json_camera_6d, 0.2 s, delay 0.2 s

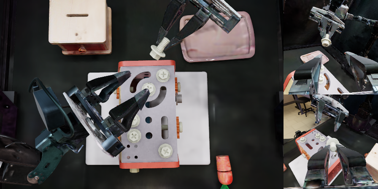R 42 -94 422, -63 74 24, -74 -66 9, 12. L -14 -18 416, 74 -67 6, 58 59 -57, 48. Camera 698, -1 -12 -99
{"right": {"position": [0.042, -0.094, 0.422], "rotation": [-0.224, 0.120, -0.967, -0.745, -0.661, 0.091], "gripper": 0.012}, "left": {"position": [-0.014, -0.018, 0.416], "rotation": [-0.345, -0.451, -0.823, 0.576, 0.590, -0.565], "gripper": 0.048}}

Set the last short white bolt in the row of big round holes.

{"right": {"position": [0.037, -0.085, 0.406], "rotation": [-0.163, -0.027, -0.986, -0.730, -0.669, 0.139], "gripper": 0.000}, "left": {"position": [-0.008, -0.028, 0.416], "rotation": [-0.352, -0.448, -0.822, 0.575, 0.589, -0.568], "gripper": 0.048}}
